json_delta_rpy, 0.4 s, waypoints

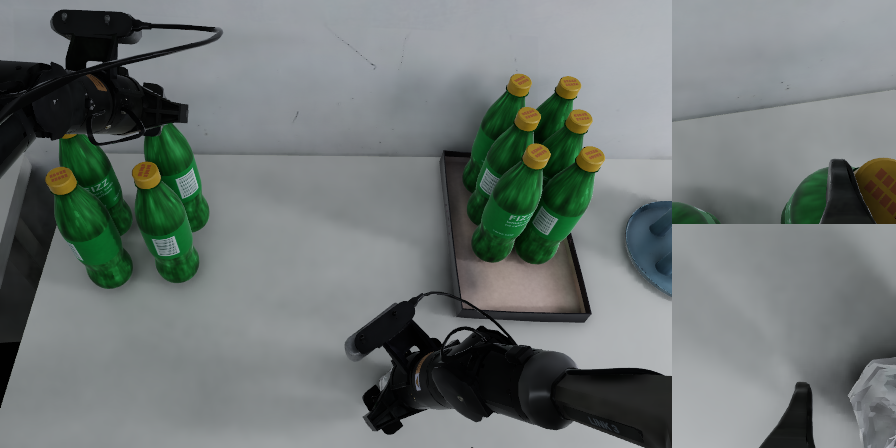R 226 -126 24, 25 18 -95, 60 -80 0, 68. L 487 164 242, 66 -23 -72, -23 -97 10, 28. Camera 2 -8 721, 56 -6 -83, -4 -100 5

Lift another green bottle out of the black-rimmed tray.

{"right": {"position": {"x": -2.3, "y": -1.2, "z": 30.7}, "rotation": {"roll": 0.7, "pitch": -0.3, "yaw": -0.1}, "grip": 0.68}, "left": {"position": {"x": -6.6, "y": 22.0, "z": 2.3}, "rotation": {"roll": 2.5, "pitch": -1.0, "yaw": 0.5}, "grip": 0.00}}
